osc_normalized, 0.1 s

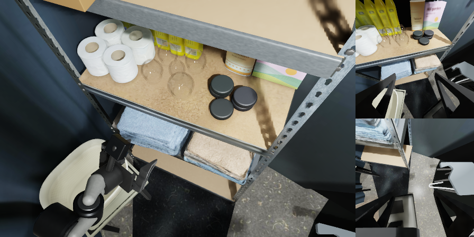R 359 -287 -219, 56 -7 -83, -13 -99 0, 89. L 563 148 135, 76 -43 -48, -49 -87 -1, 89. Base. Camera 365 -21 743, 45 13 -88, 14 -99 -7

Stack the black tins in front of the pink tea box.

[0.000, 0.000, 0.000, 0.000, 0.000, 0.000, -0.98, 0.000, 0.000, 0.000, 0.000, 0.000, 0.000, -0.98, 0.029, -0.013, 0.000]
